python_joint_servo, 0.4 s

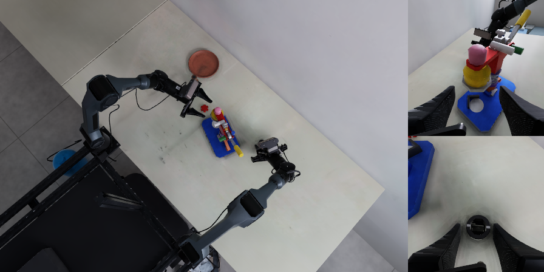R joints -5 143 -101 56 55 -107, 517 -196 13, 25 66 -71, 93 -37 -1, 47. L joints -6 115 -63 86 -55 -49, 415 71 157, 35 -86 -37, -93 -37 0, 66. Camera 105 -255 1337, 18 20 -96, 73 -68 0
right.servo_j([-0.082, 2.492, -1.760, 0.980, 0.958, -1.867])
right.gripper.move(0.047)
left.servo_j([-0.110, 2.014, -1.106, 1.501, -0.966, -0.858])
left.gripper.move(0.066)

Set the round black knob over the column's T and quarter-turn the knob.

right.servo_j([-0.077, 2.493, -1.772, 0.981, 0.960, -1.873])
right.gripper.move(0.046)
